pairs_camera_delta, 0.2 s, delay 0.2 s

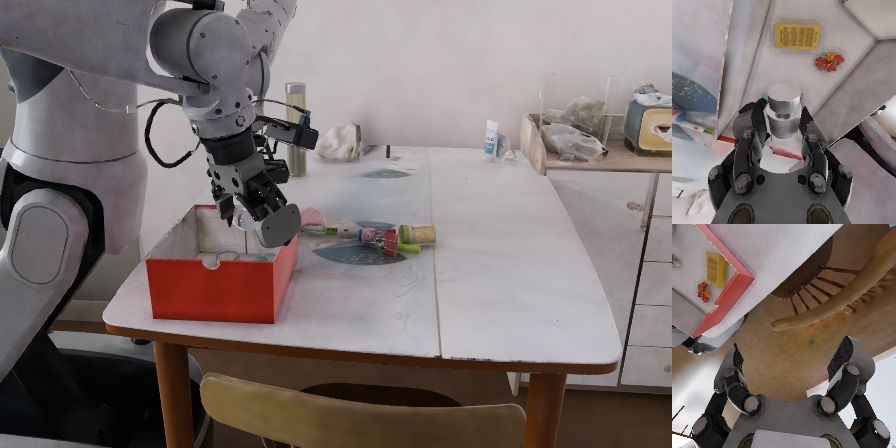R -102 11 841, 19 84 51, 69 26 -68, 119. L -160 -10 1141, 3 98 22, -92 11 -38, 41. Camera 512, 0 -93 -36

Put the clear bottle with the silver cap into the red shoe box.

R: position x=+0 y=+0 z=+0 rotation rx=+0.0 ry=+0.0 rz=+0.1 grip=+1 | L: position x=-17 y=+44 z=-9 rotation rx=+0.0 ry=+10.1 rz=+2.4 grip=-41
